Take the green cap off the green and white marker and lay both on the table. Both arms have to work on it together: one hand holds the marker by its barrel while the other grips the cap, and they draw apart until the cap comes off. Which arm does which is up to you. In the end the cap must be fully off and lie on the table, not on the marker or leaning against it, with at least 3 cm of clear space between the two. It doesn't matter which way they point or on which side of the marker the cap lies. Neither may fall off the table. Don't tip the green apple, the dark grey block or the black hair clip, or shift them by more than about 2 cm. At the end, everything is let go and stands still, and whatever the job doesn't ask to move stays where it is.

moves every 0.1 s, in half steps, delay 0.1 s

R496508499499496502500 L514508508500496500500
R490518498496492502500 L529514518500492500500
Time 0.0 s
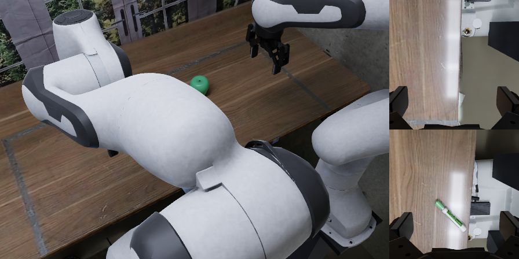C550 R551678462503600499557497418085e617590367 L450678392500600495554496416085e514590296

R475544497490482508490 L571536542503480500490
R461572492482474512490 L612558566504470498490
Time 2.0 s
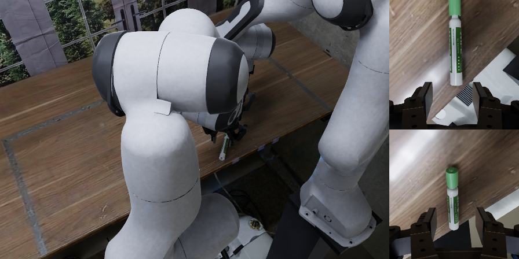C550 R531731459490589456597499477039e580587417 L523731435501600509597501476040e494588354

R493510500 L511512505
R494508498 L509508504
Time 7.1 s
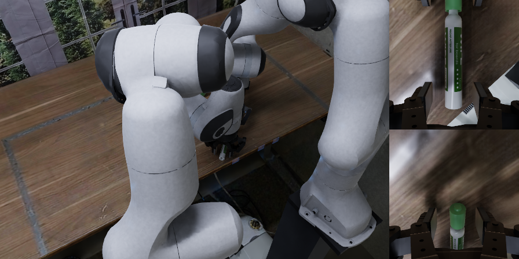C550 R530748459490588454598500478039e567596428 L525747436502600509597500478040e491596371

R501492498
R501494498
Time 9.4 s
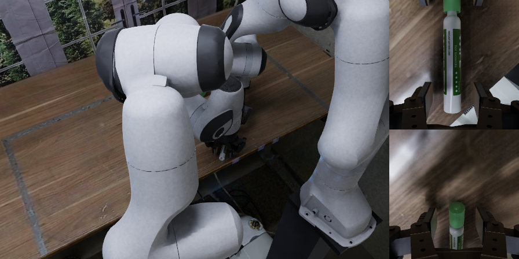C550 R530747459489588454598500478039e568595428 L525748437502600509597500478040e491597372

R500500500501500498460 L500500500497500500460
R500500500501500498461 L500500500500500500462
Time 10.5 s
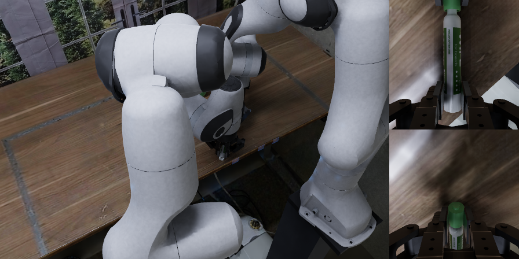C550 R530747459490588454598500478015e568595427 L525748436502600508598500478017e490597372

R502482501 L500482503
R498472506 L499472509
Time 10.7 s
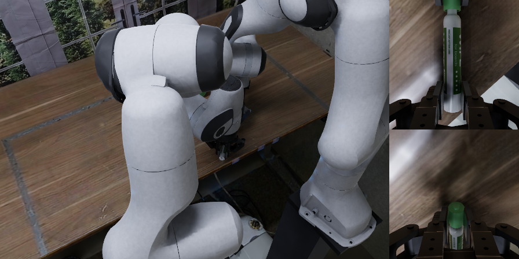C550 R530747459490589454598499478015e568595427 L525747436502600508598500478017e490597371

R498462510 L496464512
R495464528 L493464524
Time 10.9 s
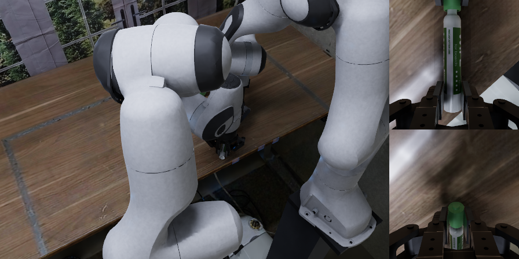C550 R530746460491589455598499478015e569594427 L525746437503600507598499479017e490596370

R492468543 L489468534
R489478568 L482480539
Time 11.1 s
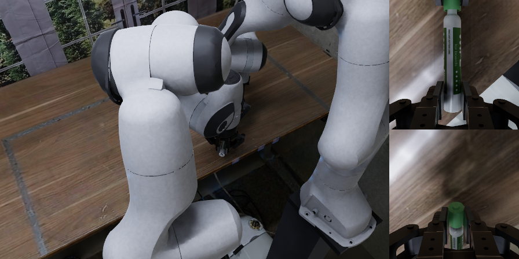C550 R530743461491589455598499478015e570593426 L524743438502600507598499478017e490595369

R489490590 L479490541
R495500577 L482500529
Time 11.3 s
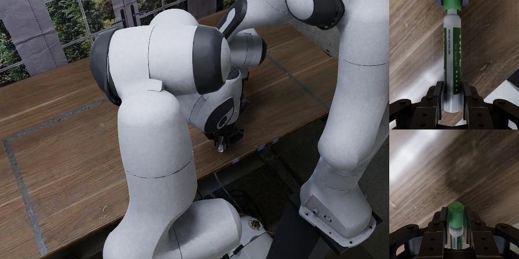C550 R528741464490589455598500478015e571593426 L523741441502600508598500478017e489594368

R499510589 L481508516
R503518604 L481514503
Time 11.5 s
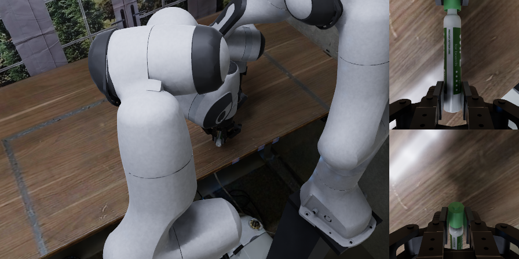C550 R527739468490589455598500478015e570594427 L522739445502599510598500478017e489594368

R507520602 L483520496
R510522619 L479524488494502501490
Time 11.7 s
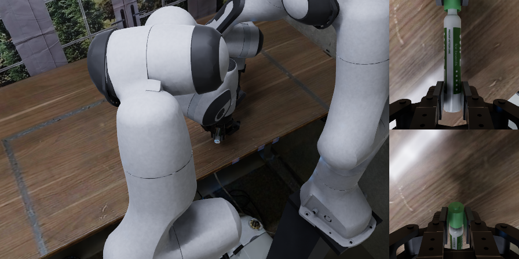C550 R526738470490588453598500478015e569595428 L521738447502599511598501478017e488594368

R515524632 L479530478493502500490
R517526626507502500490 L480532469492502501490
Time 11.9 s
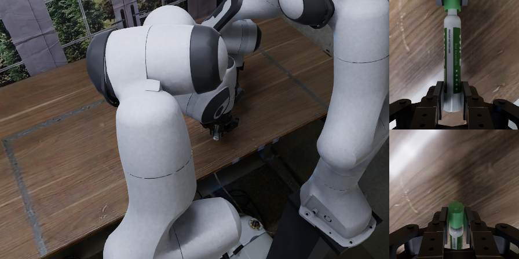C550 R525738474490587452598499478015e568596431 L520737449502599512598501478017e488594368

R515522608 L483530469493502500490
R508520579 L488524479
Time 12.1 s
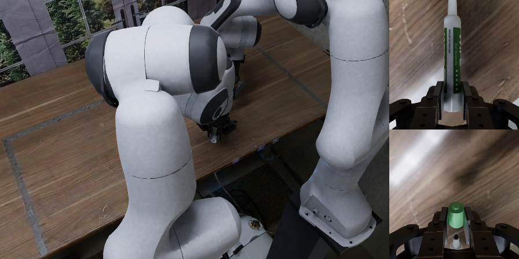C550 R527739484490589456597499476015e567599434 L518739446501600510598501478017e488594368

R504518549496494502490 L491518489
R501518540496494502490 L494516491
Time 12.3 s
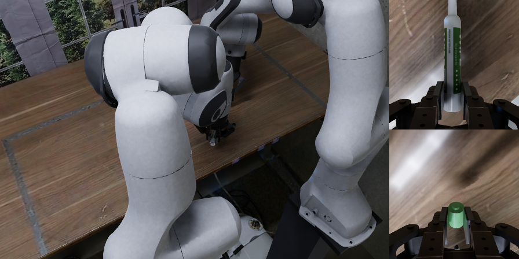C550 R527739488489589456597499475015e567600436 L517740445501600508598501478017e487594368

R503520534496494502490 L495516489
R505526531496494502490 L497522490
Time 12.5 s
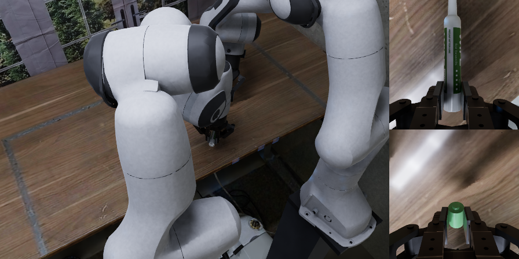C550 R527740490489589457597499475015e566601437 L516740444501600508598501478017e487594368

R509530529493494503490 L497528490
R510534524493494503490 L499532494
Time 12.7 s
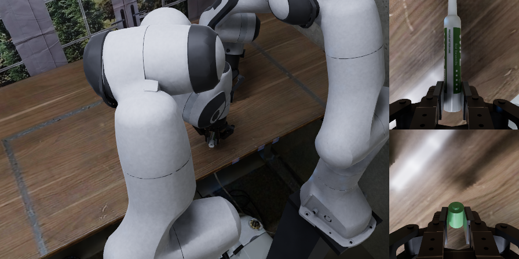C550 R527741491490589457597499475015e566602438 L516741443501600507598501478017e487594368

R510536521495494504490 L502536497
R506532519495494504490 L507534500
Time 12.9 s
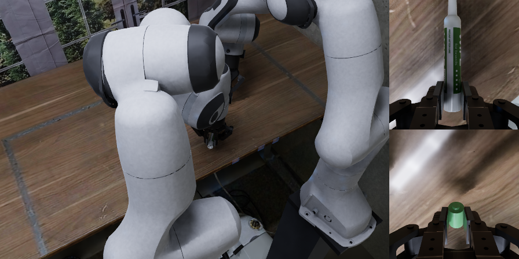C550 R527742492490589456597498475015e565603439 L515741443501600507598501479017e487595368

R505528518497494505490 L509534501
R502528518497494505490 L508534503
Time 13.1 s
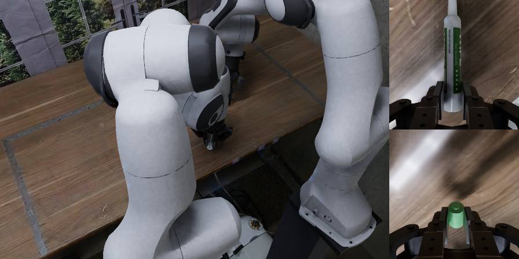C550 R528743492491589456597498475015e565604439 L515742443501600507598501479017e487595368

R502526518498494506490 L507534505
R500526517498494506490 L507534505
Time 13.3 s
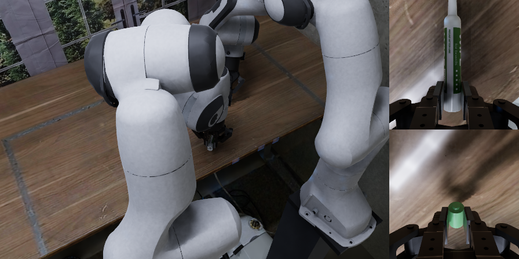C550 R528744492491589455597497475015e564604440 L515743442501600507598501478017e487595369

R500526517498494506490 L508532506
R499526519498496506490 L510530507
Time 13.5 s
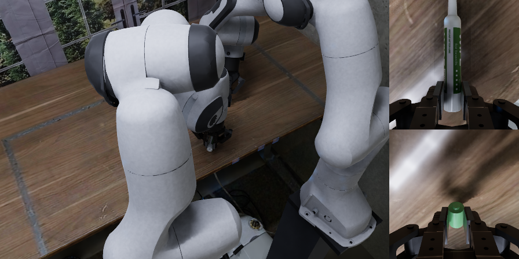C550 R528744492491589455597497476015e564604440 L515744442501600507598501478017e487596370

R499524519498496506490 L510528507
R499522519498496506490 L509524509
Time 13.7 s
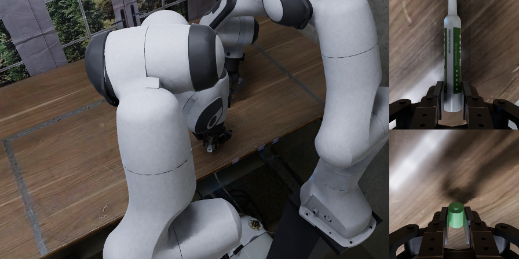C550 R528745491492589455597497476015e564605440 L515745442501600507597500477017e487596370

R499520519498496506490 L509522509
R499520519500496507490 L509522509
